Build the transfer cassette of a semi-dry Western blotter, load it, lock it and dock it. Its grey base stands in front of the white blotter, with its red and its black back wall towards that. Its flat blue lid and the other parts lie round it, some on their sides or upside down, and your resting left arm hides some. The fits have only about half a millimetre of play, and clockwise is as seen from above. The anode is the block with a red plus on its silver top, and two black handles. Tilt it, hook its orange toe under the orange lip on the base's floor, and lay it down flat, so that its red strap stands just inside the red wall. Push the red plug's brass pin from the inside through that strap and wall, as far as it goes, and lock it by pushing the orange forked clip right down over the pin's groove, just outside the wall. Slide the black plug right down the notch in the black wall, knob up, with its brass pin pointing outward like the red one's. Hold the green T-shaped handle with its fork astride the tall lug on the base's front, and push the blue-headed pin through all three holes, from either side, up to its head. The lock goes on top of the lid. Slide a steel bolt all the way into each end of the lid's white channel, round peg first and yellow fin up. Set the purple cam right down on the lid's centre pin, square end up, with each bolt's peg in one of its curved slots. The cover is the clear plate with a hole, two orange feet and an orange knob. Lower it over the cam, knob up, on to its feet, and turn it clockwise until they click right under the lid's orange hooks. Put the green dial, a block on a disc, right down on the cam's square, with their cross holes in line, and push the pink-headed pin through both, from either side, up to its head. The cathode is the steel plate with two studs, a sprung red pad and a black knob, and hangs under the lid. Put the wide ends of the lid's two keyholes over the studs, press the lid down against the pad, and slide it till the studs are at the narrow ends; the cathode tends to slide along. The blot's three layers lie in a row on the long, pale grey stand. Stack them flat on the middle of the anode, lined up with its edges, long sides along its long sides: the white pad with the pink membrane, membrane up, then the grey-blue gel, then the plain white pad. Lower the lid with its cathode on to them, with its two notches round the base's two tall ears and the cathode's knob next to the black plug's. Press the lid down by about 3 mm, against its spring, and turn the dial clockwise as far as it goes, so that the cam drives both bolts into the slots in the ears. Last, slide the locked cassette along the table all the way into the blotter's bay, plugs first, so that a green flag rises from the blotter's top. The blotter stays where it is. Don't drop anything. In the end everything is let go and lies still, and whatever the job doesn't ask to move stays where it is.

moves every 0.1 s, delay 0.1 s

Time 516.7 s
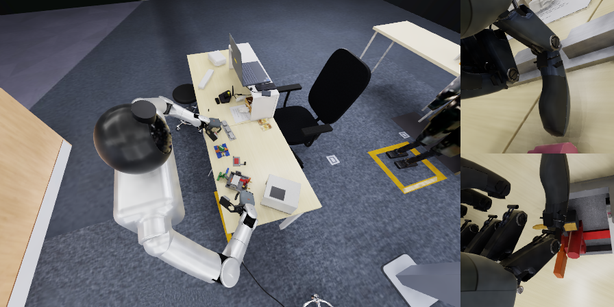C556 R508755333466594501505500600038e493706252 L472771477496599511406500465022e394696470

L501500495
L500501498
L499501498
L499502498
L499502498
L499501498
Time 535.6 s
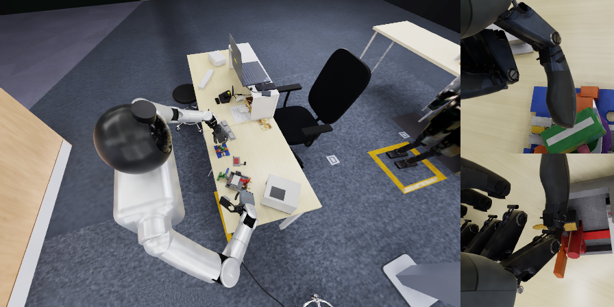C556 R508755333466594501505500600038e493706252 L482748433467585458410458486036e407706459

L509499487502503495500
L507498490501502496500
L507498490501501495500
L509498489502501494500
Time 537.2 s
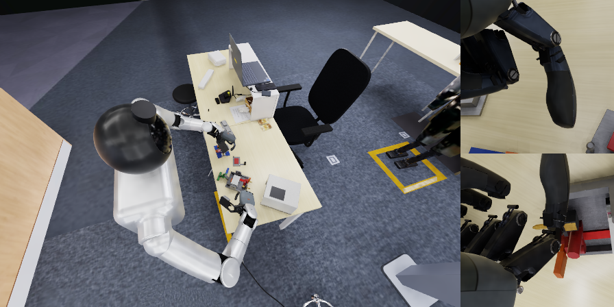C556 R508755333466594501505500600038e493706252 L497745419496595470402490482036e410711450

L506501502504488492500
L501504508504487495500
L499504509503490497500
L496504507502493499500e491509482
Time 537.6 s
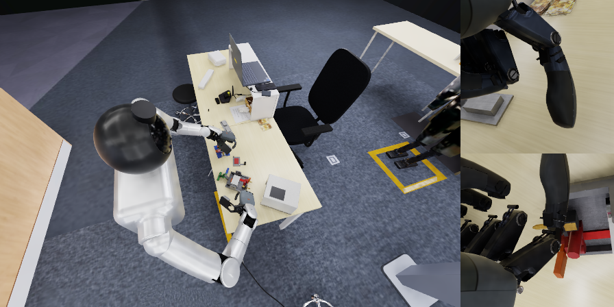C556 R508755333466594501505500600038e493706252 L499746422510597478406501465036e407715443

L494505510503492500500e490510479
L492507507502492501500
L493507509502492501500
L496504507502495500500e494506483
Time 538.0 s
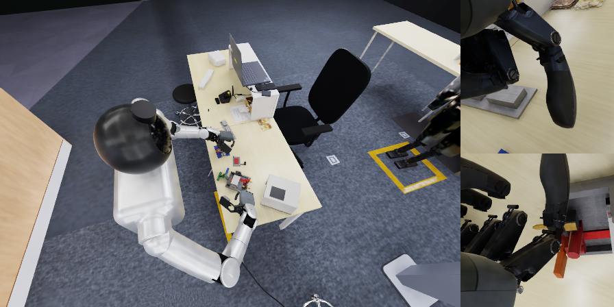C556 R508755333466594501505500600038e493706252 L497749426512598483411503455036e404718437

L495504506502496501500e493507479
L492505505500494501500
L491506507501494501500
L491507509502494502500
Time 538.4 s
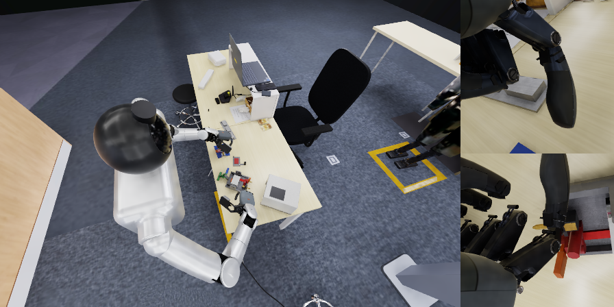C556 R508755333466594501505500600038e493706252 L495751429511598486415502448036e401720431

L491506509503494502500e494505479
L493504506502495501500e495505475
L493506501500496501500
L493506505501496501500
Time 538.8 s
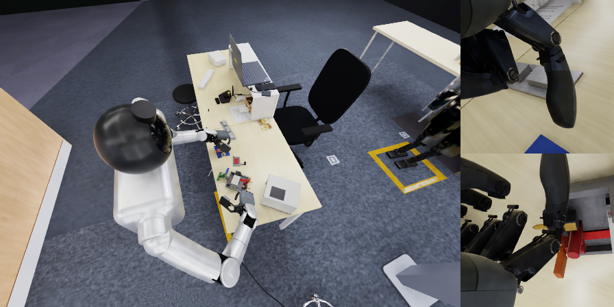C556 R508755333466594501505500600038e493706252 L491753432509599490419502441036e399721425

L492506506501496502500
L493505505501496502500e497502480
L494505505502497501500e498502476
L494504501500497501500
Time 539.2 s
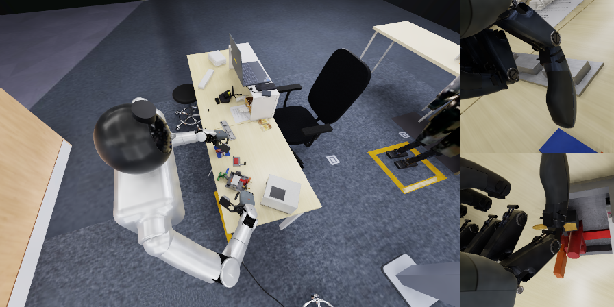C556 R508755333466594501505500600038e493706252 L489755435507600493422501437036e398722422

L494504503500497501500
L496503504501498501500
L496503504501498501500e501500483
L496503503e502500480
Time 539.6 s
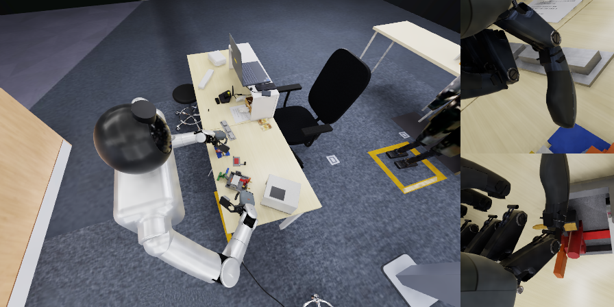C556 R508755333466594501505500600038e493706252 L486757436506600494425501434036e397722417

L498504498
L499503500
L500504500
L500504501501499500500
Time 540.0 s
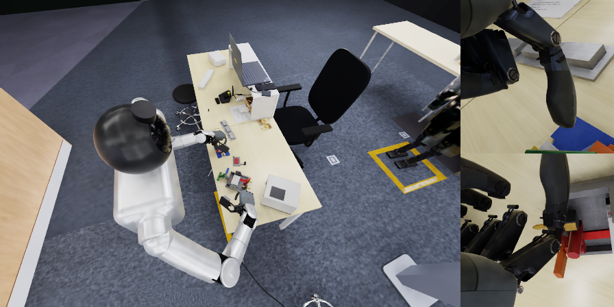C556 R508755333466594501505500600038e493706252 L485759436506600494425500434036e397722413

L500503501e501500494
L500503500e501500494
L499504499
L499503500
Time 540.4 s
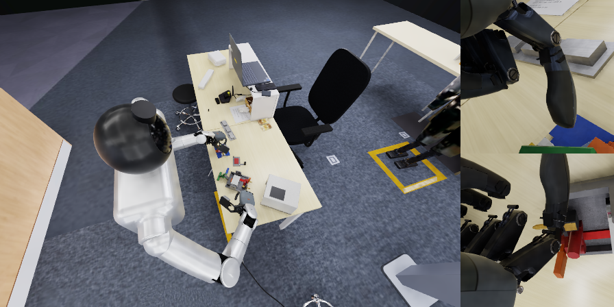C556 R508755333466594501505500600038e493706252 L485760437505600495426500433037e398722412

L500503500
L500503501
L500503501
L500503501
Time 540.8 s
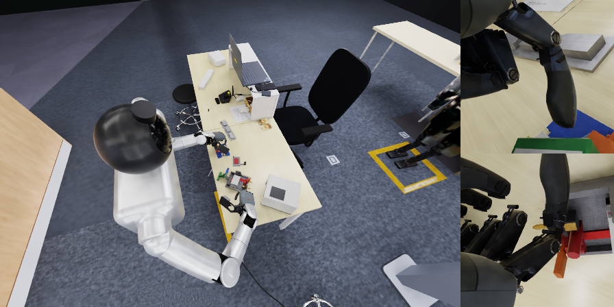C556 R508755333466594501505500600038e493706252 L485761436505600494426500433037e397722411

L500503501
L500503501
hold
hold
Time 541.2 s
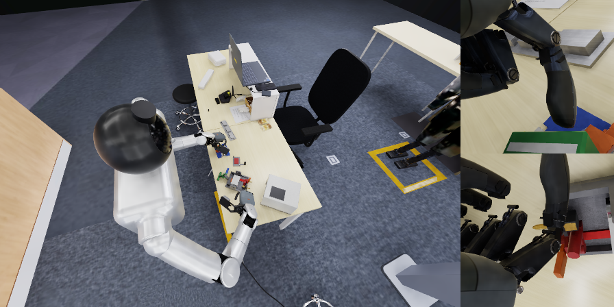C556 R508755333466594501505500600038e493706252 L485763436505600494426500433037e397722411

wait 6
L500499500
hold
L500499500500500500460
L500499500500500500460
L500499500500500500487
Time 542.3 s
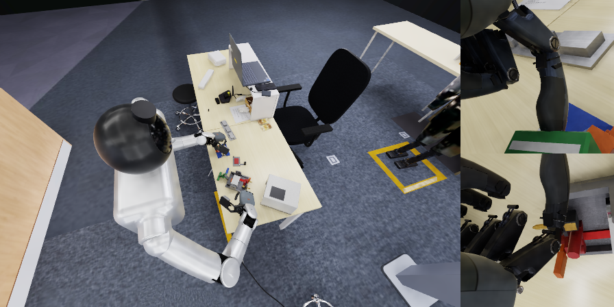C556 R508755333466594501505500600038e493706252 L485763437506600495426501433019e397722412

L500500500500500500487
L500500500500500500487
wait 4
L500488500
L501477499
L509467493500502499490
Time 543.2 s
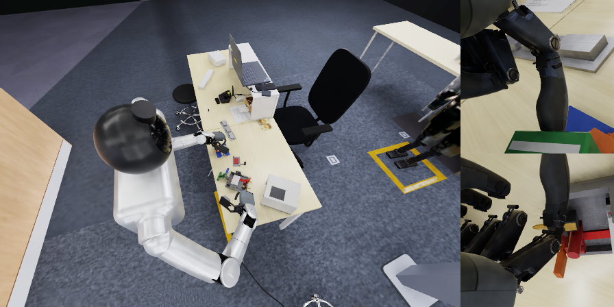C556 R508755333466594501505500600038e493706252 L485760437505600495426500433019e398722411

L515462487500504499490
L523462480499506498490
L526467477499508498490
L522480481500507498490
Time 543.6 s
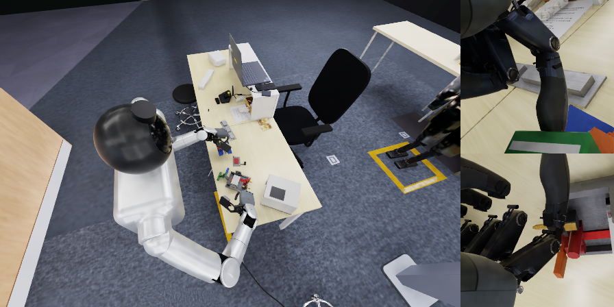C556 R508755333466594501505500600038e493706252 L490746431504600495421499439019e403721410

L516491488500504498490
L512497490500503500490e511497495
L513496489500503499490e511497495
L513497488499504499490
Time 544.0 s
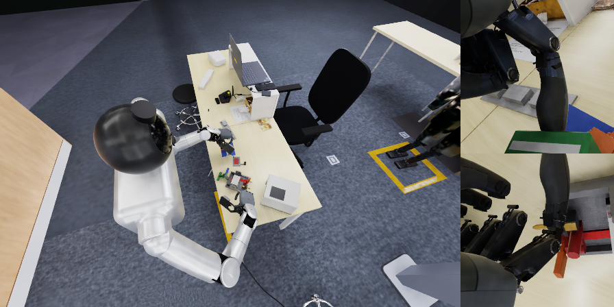C556 R508755333466594501505500600038e493706252 L496743426504600495417500444019e409720409

L513497489499504499490
L510497492
L510498491500503499490
L511501490500504499490
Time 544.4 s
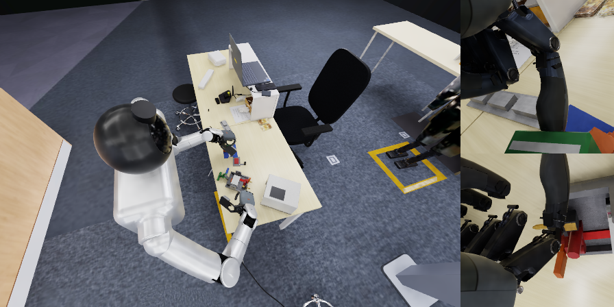C556 R508755333466594501505500600038e493706252 L500743422504600494415500448019e412719409

L512501489500504499490
L512501490500503500490
L513500489500503499490
L513500489500504499490
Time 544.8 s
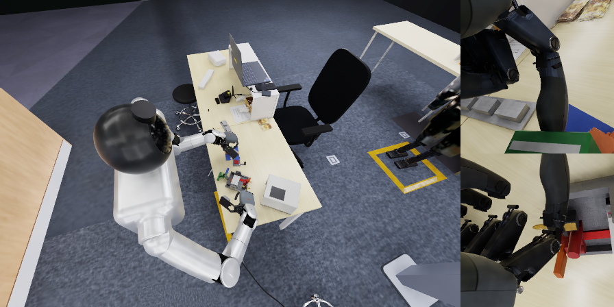C556 R508755333466594501505500600038e493706252 L504744418503600494412500452019e415719409

L508500493
L507502495
L507507494499501499490
L507508493499502499490e504499507
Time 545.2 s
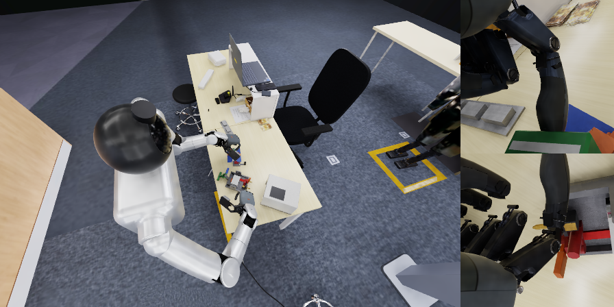C556 R508755333466594501505500600038e493706252 L507746416503600494411500455019e417718410

L507507494500502499490e504499508
L506506498
L506505497500502500490
L506505496
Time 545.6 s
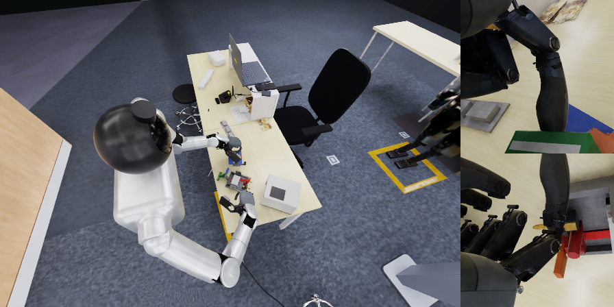C556 R508755333466594501505500600038e493706252 L509750413503600494410500457019e418718411

L505504497
L505503497500501499490
L505502497
L504502498
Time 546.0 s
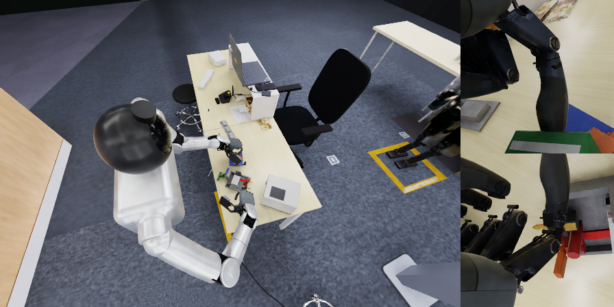C556 R508755333466594501505500600038e493706252 L510752412503600494409500458019e419717412

L503502498
L502502498
L503502498
L503502498500501499490e502499505
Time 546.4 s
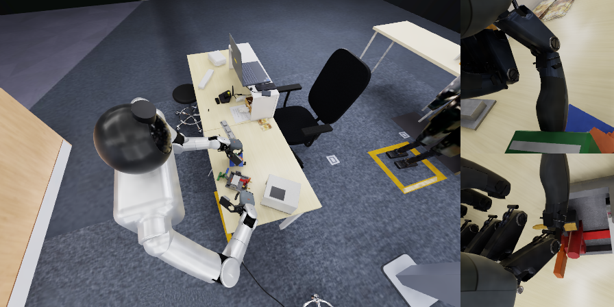C556 R508755333466594501505500600038e493706252 L511754412503600494409501458019e420717412

L503501498e502500505
L502501501
L502501500
L502502500
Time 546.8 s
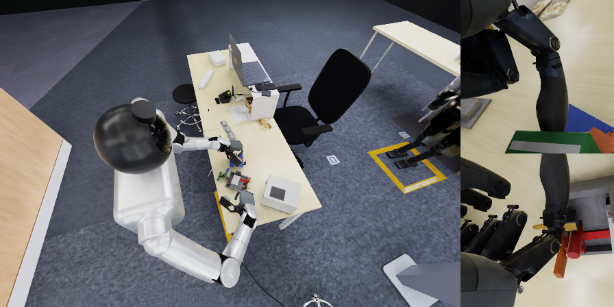C556 R508755333466594501505500600038e493706252 L511755411504600494409501459019e420717413

L502502500
L502501499
L503501499
L503501499
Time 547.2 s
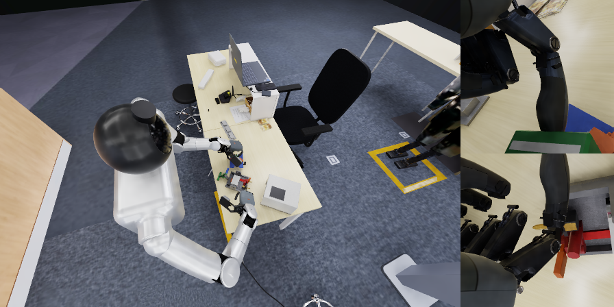C556 R508755333466594501505500600038e493706252 L511756411504600494409501459019e420717413

L503501499500501500490
L503501499
L502499499
L502498500
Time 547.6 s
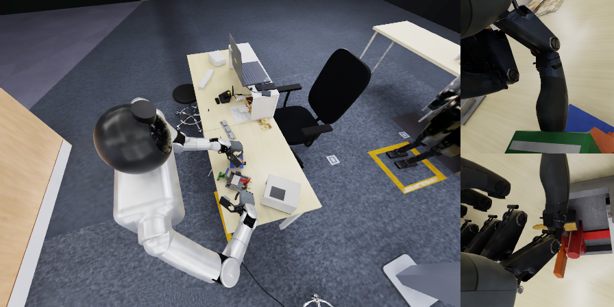C556 R508755333466594501505500600038e493706252 L512757411503600494408500460019e421717413

L502498500
L502498500
L502498500
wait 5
L499500499
L497500499499500499490
L497501498
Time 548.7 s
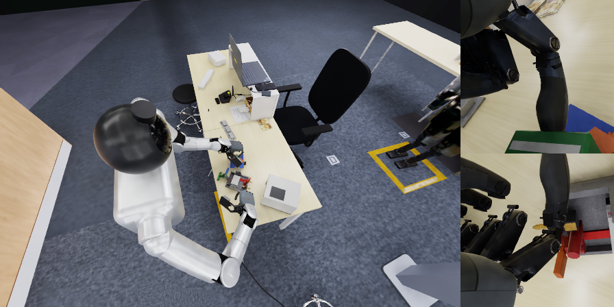C556 R508755333466594501505500600038e493706252 L512757411504600494408501460019e421717413

L498502499
hold
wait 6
L498501501500500501490
L497501501
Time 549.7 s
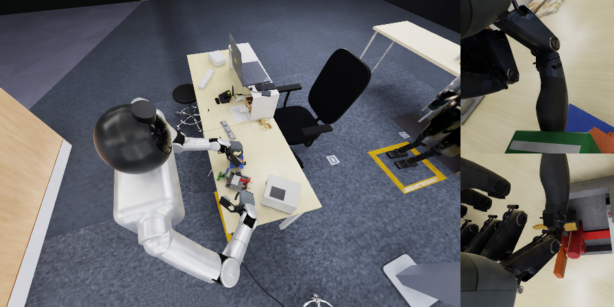C556 R508755333466594501505500600038e493706252 L511757411504600493408501460018e420717413

hold
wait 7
L500501500
L500503500
L500504500
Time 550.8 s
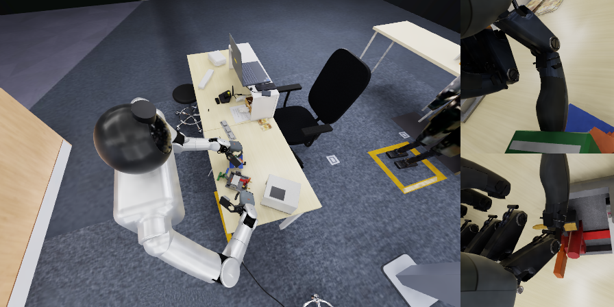C556 R508755333466594501505500600038e493706252 L511757411504600493408501460018e419717413

L501504500
L501502500
L501501500
L501502500
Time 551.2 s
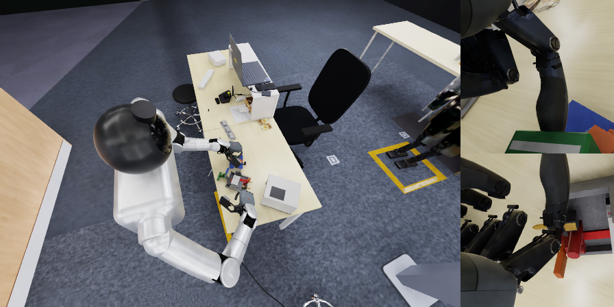C556 R508755333466594501505500600038e493706252 L511759411503600493409500460018e419717413

L501503500
L501503500
L501502500
L501502500
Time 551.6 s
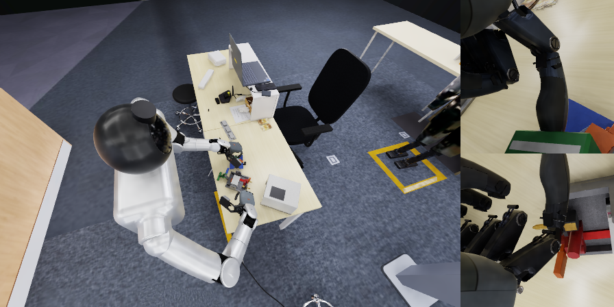C556 R508755333466594501505500600038e493706252 L511760411504600492409500459018e420717413

L500503499
L500504499
L500504499
L500503499
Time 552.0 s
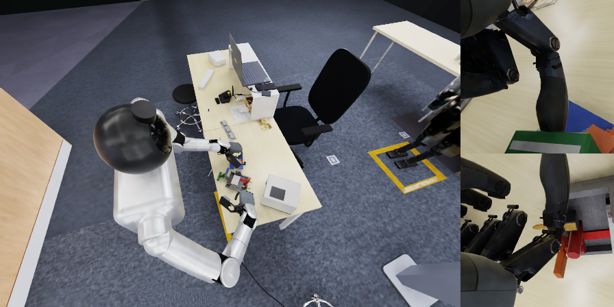C556 R508755333466594501505500600038e493706252 L511761411504600492409501459018e420717413

hold
hold
hold
hold
hold
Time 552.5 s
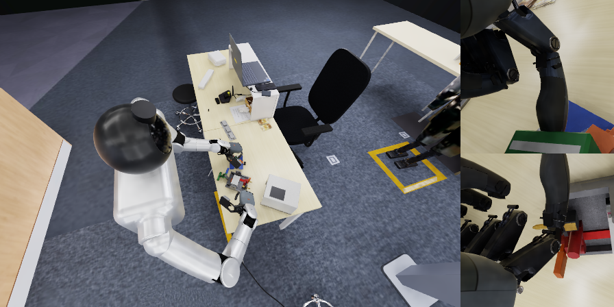C556 R508755333466594501505500600038e493706252 L511761411504600493409501459018e420717413

hold
L500500504
L500500508
L500500509
L500499510
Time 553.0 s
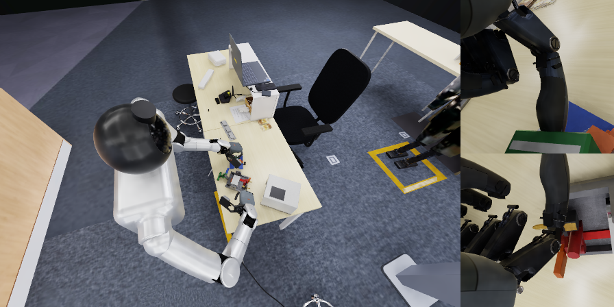C556 R508755333466594501505500600038e493706252 L511761412504600493408501460018e420717414

L500499510
L500500510
L500500509
L499500509
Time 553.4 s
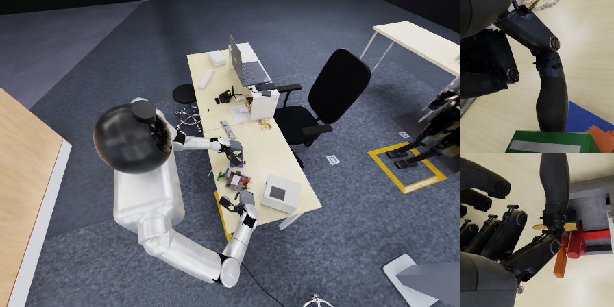C556 R508755333466594501505500600038e493706252 L511761415504600493408501460018e420717416

L499500509
L500500508
L500500507
L500500507
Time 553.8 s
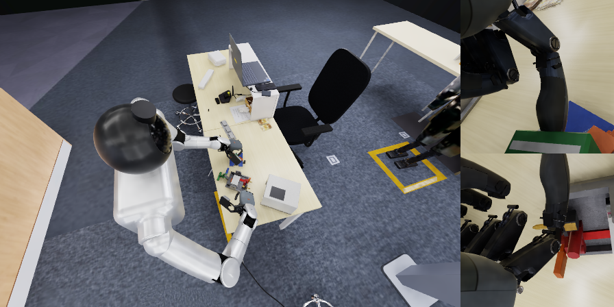C556 R508755333466594501505500600038e493706252 L511761417504600493408501460018e420717417

L499500507
L499500506
L499500505e501499508
L500500505e501499508
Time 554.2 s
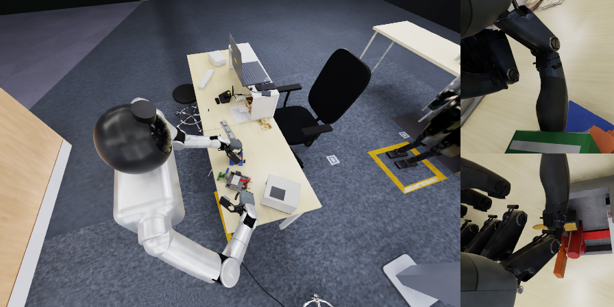C556 R508755333466594501505500600038e493706252 L511761418504600492408501460018e420717418

L500500506
L500500506
L500500505
L500500506
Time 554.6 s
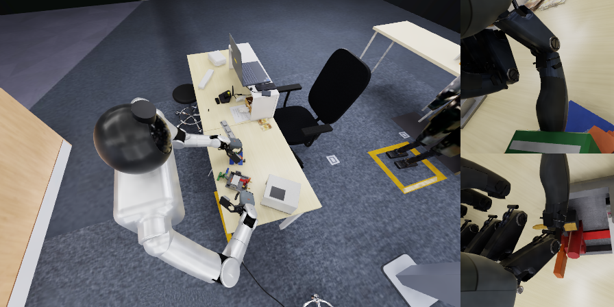C556 R508755333466594501505500600038e493706252 L511761420504600493408501460018e420717420

L499501506
L499501506
L500500506
L500500505
